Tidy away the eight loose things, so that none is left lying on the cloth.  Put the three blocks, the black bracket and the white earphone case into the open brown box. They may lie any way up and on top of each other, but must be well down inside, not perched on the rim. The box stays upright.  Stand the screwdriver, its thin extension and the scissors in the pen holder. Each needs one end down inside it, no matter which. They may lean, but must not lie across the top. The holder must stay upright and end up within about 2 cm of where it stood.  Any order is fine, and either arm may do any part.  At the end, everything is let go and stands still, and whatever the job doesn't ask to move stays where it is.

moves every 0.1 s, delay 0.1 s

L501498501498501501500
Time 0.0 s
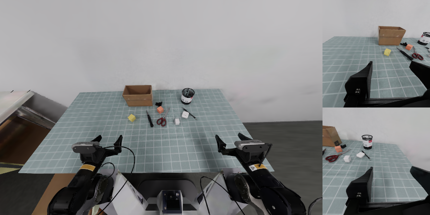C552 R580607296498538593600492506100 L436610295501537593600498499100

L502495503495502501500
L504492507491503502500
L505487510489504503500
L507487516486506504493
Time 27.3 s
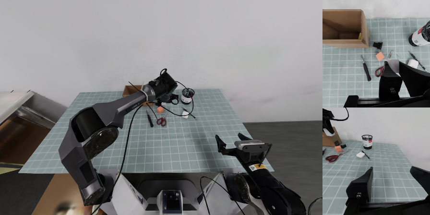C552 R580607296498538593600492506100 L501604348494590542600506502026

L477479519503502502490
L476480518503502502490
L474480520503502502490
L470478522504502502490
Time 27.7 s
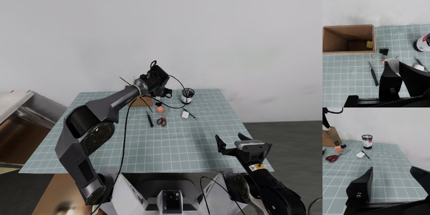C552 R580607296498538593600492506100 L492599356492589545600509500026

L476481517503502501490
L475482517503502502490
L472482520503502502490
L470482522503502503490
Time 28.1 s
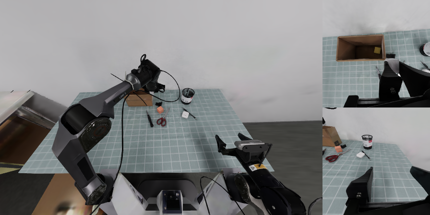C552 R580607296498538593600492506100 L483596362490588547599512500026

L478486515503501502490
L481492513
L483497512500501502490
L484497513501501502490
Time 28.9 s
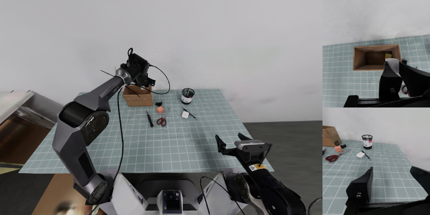C552 R580607296498538593600492506100 L469594371485586548598518499026

L495500507500501501490
L495500508
L496499508
L495500507500500501490
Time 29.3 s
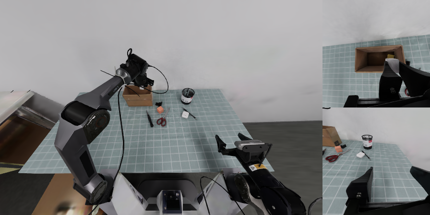C552 R580607296498538593600492506100 L467595372484586548598519499026

L497499506
L499498504
L500497502
L500496501
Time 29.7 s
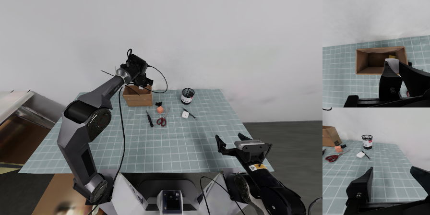C552 R580607296498538593600492506100 L466596374483586548598520499026

L500496500
L500497500
L500497500
L500497500
L500497500
L500497500
L500497500
L500497500
hold
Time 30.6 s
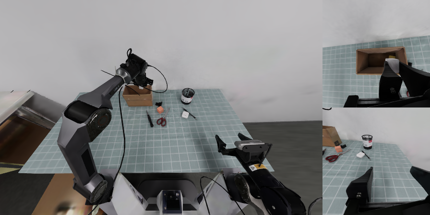C552 R580607296498538593600492506100 L466595374483586548598520499026

hold
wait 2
L492501504500500501490
L483503507500499502490
L478515512498498504490
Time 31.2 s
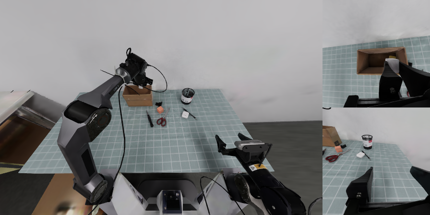C552 R580607296498538593600492506100 L465595374483586548598520499026

L477526515496498506490
L484524512497499505490
L486528510496499505490
L487531511496498505490
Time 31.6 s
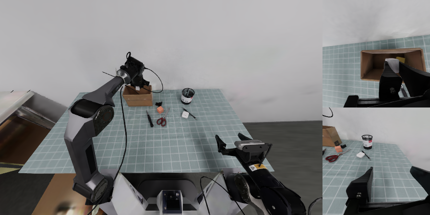C552 R580607296498538593600492506100 L458602378478587543597525500026

L488534511496498506490
L487534510496498506490
L488530508497498505490
L489527508498498504490
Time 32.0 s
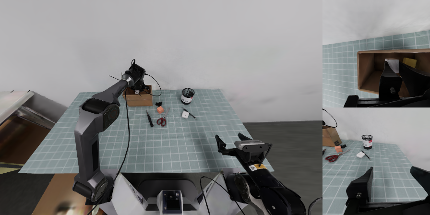C552 R580607296498538593600492506100 L454615380471589536595531500026

L490523507499498504490
L491521507500499503490
L492519506501499503490
L493518505501499503490
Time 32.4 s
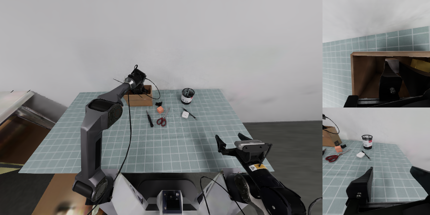C552 R580607296498538593600492506100 L451621381468589533594534500026

L493518502
L494518501499499502490
L496512501
L497507501
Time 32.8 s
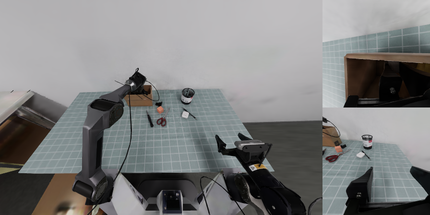C552 R580607296498538593600492506100 L449626381466588532593536501026

L498503501501500501514
L499501502502500501512
L499501502502500501509
L499502501
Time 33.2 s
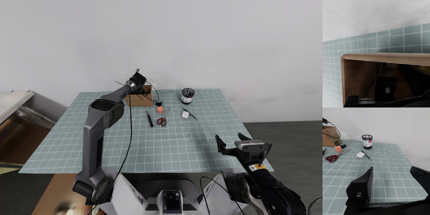C552 R580607296498538593600492506100 L449627381465588532593536501036

L499502500
hold
L502495500501500499500
L505488499502499497500
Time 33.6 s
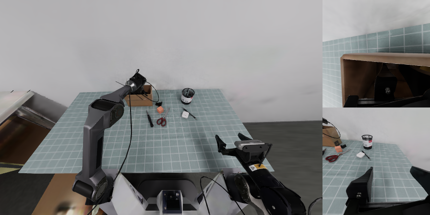C552 R580607296498538593600492506100 L448627381465588532593537501036

L509476497504498495500
L513466495506497492500
L516457492507496490500
L519453488507495488500
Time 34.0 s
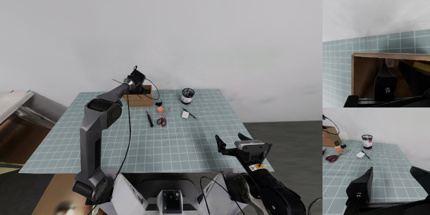C552 R580607296498538593600492506100 L450620382469588536595531505036

L523450481507494487500
L526449476507494487500
L530460472506492487506
L533472470505492488506
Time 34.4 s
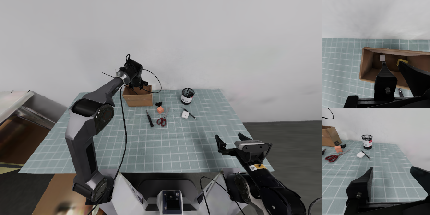C552 R580607296498538593600492506100 L457602377478588543598518513038

L533483470503491488500
L534496470501490489512
L536504470499489490511
L537510470498488490505
